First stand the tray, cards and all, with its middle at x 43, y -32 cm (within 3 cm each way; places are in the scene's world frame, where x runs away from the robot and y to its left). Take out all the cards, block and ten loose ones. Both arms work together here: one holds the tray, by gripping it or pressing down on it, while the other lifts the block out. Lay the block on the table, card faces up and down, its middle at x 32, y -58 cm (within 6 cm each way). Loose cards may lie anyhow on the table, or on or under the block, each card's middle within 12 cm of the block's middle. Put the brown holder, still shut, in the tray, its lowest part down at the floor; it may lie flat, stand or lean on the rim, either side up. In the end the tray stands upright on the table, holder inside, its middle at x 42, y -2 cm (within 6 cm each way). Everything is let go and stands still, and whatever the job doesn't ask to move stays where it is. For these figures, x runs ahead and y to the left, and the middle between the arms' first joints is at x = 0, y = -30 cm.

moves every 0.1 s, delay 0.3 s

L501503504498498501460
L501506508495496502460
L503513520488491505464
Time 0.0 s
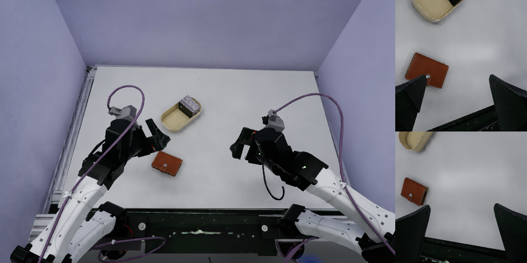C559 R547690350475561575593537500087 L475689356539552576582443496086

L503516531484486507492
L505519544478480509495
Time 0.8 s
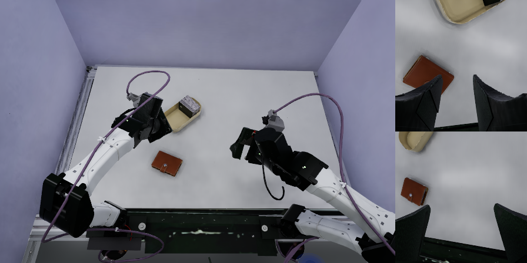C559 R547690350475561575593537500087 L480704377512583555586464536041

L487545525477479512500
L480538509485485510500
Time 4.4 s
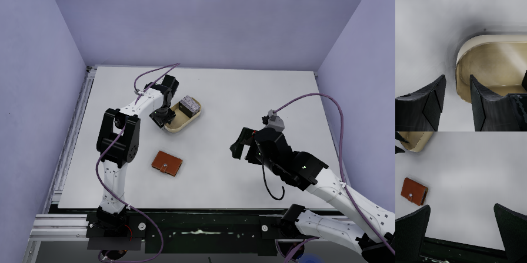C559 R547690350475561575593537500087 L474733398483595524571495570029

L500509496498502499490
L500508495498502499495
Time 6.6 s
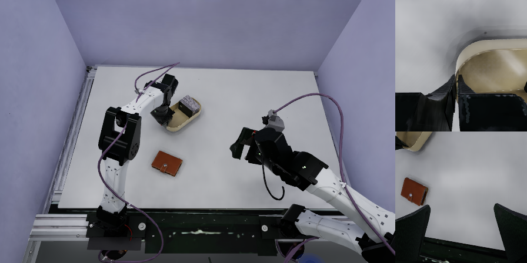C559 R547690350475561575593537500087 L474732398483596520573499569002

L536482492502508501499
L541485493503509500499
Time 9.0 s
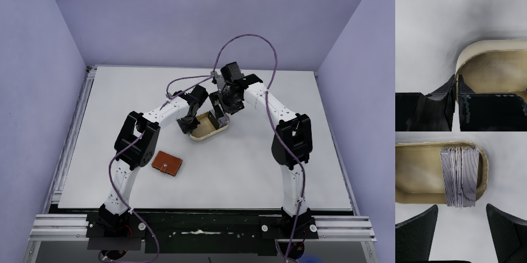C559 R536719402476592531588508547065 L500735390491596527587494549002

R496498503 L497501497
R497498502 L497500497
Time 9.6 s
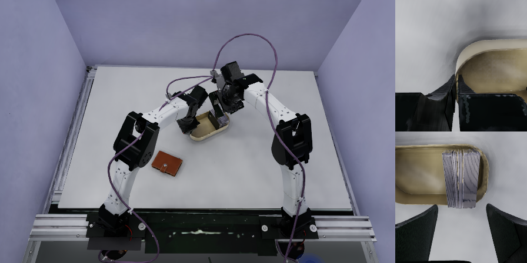C559 R535718403474591531588508548065 L500735390492596528587493548002

L498500499
L498500499
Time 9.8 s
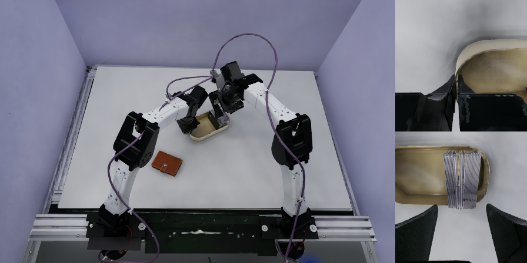C559 R535718403474591532587508548065 L500735390492596528587493548002

L498500499
L498500499
L498500499
L498500499
L498500499
L498500499
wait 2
R498506503
R496512506
R492523510
R490533513
R491535512
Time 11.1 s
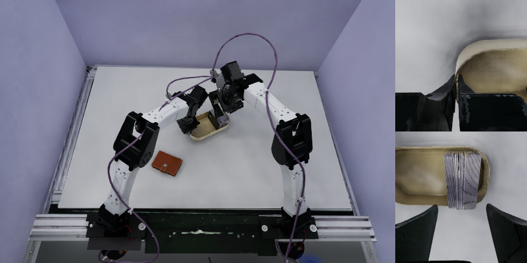C559 R535718404473591532587508548065 L500735390492596528588493548002

R491532511
R493518508
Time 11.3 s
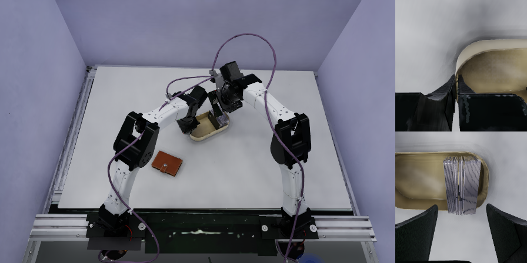C559 R534722406473591532587508548065 L500735390492596528588493548002

R494507506
R495501503501500500491
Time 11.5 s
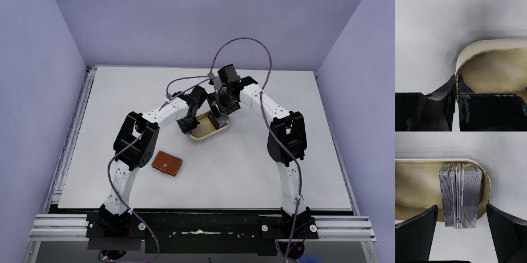C559 R533728407474592531587509548065 L500735390492596528588493548002

R496501501501500500491
R497503500500500500493
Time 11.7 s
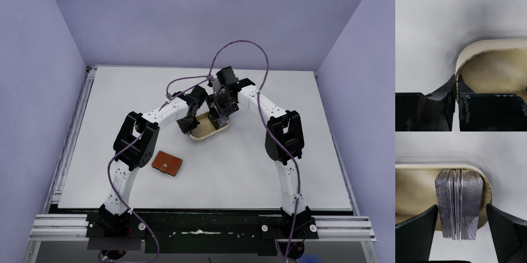C559 R532730408474591531587509548065 L500735390492596528588493548002

R498505498
R499505497
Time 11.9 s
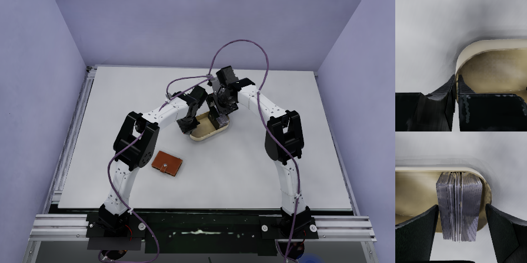C559 R532729409473591532587509548057 L500735390492596528588493548002

R499505497
R500505497498501499460
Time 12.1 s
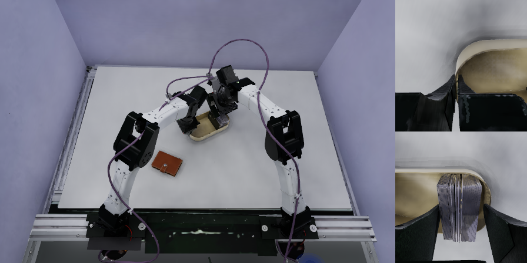C559 R532728409473591533587508549057 L500735390492596528588493548002

R501505498498501499460
R502504498499501499460
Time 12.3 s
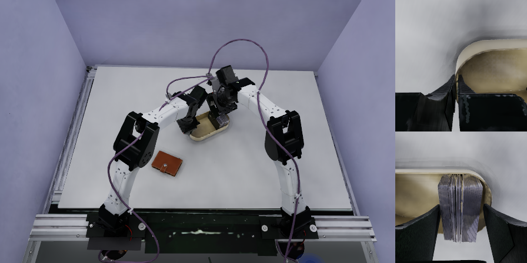C559 R531729409473590533587508549057 L500735390492596528588493548002

R504503499499501498460
R504503499499500498460
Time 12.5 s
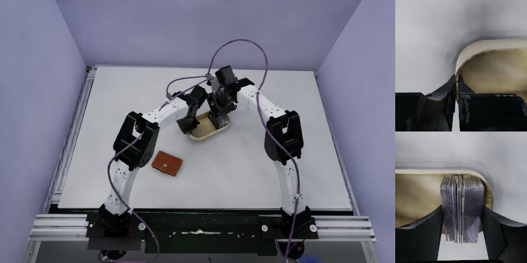C559 R530729409472590532587510549046 L500735390492596528588494548002

R504503499
R504503499
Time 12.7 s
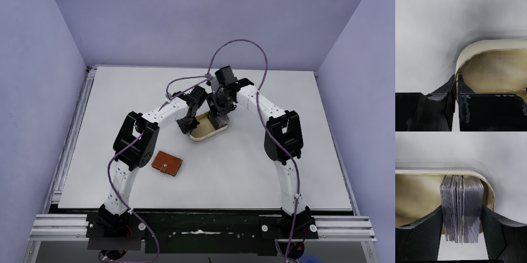C559 R530729409472590532587510549047 L500735390492596528588494548002

R504503499
R504503499
R503503499
R503503499
R503503499
R503503499
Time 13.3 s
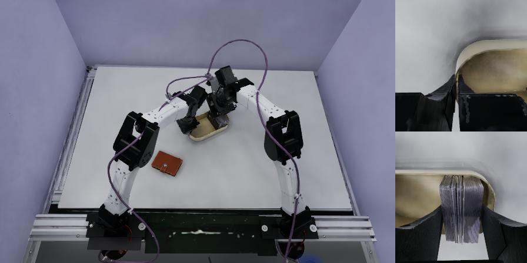C559 R530729409472590532587510549047 L500735390492596528588494548002

R503503499
R503503499
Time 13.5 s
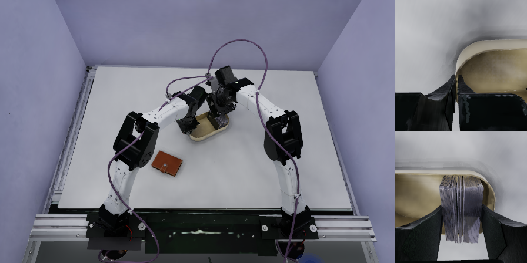C559 R530729409472591532587510549047 L500735390492596528588494548002

R503503498
R503503498
R503503498
R503497498
R503492499
R503476499
R502460499
R513450489501500499490
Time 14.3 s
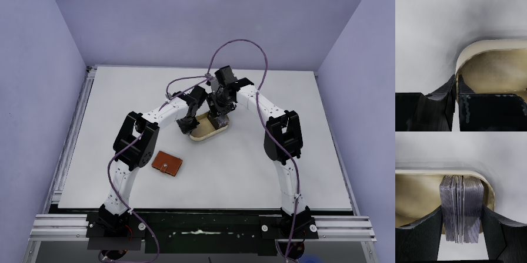C559 R530729409472591532587510549047 L500735390492596528588494548002

R525441479504500499490
R544447465506500497490 L502500502
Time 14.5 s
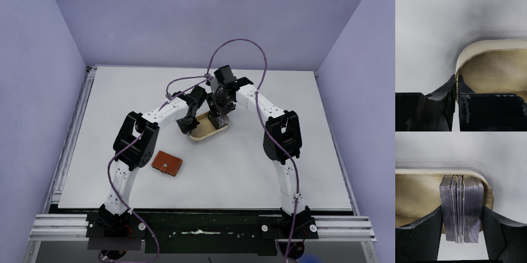C559 R531728409475592530587508549047 L500735390491596528588494547002

R562448453509500495490 L501500503
R575453448511501492490 L497500507502496500498
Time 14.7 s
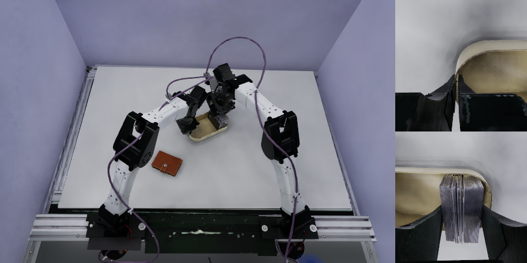C559 R531727408475593528587508549047 L500735389491596527588495546003

R584462449510502490490 L493500512504494500498
R592477447508503486490 L490498515504492501498
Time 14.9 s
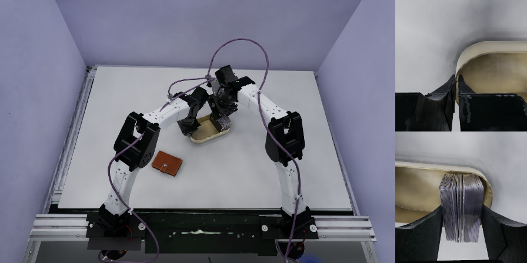C559 R535724400475592530586507551047 L502735387493597525590496543003

R598491443504504482490 L489495516505492501498
R594499440502504482460 L489490517505493501498
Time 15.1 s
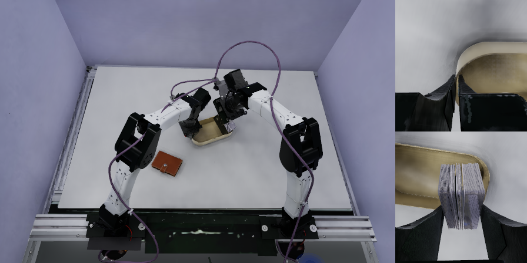C559 R541716394473589537585504552047 L503735386494597524591495542003

R573495444504500487460 L493485514505496500499
R544485469513496496460 L492481510505500500499
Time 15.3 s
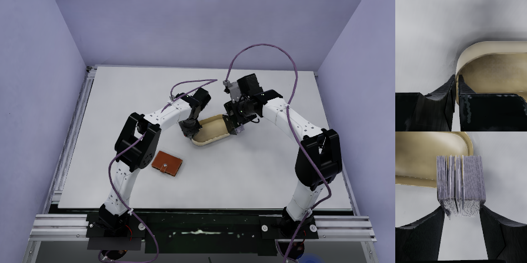C559 R558716385484590540587495549046 L501735386493597524589496545003

R529485485518495500490 L487479508505502499499
R512497502517496503490 L471479508505504498499
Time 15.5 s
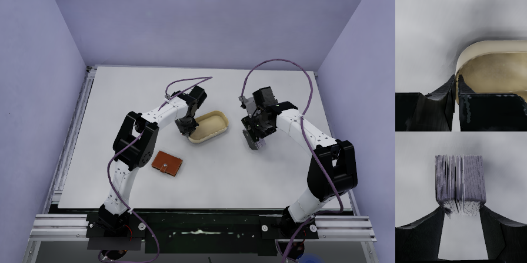C559 R575723371498596529587487547046 L498735388490597523587497549003

R500508514516497505490 L458480508505505498499
R492509520514498505490 L447483509506508496499
